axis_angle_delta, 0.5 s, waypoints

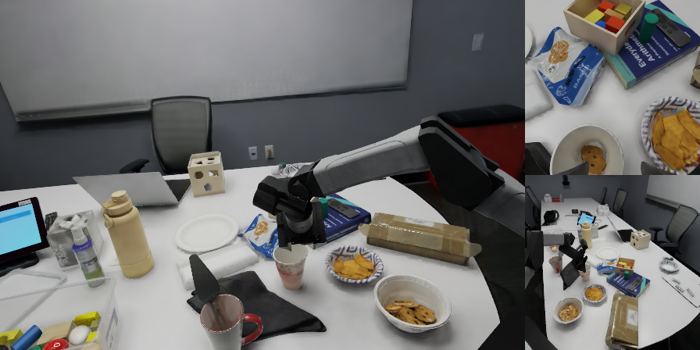R 515 189 126, 52 -44 -73, -61 -79 5, 58. Camera 17 596 620, 77 -48 -41, -56 -82 -10

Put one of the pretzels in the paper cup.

position: -17.0 -7.5 -1.6; rotation: 0.77 0.45 -0.45 10.0; gripper: 5.6
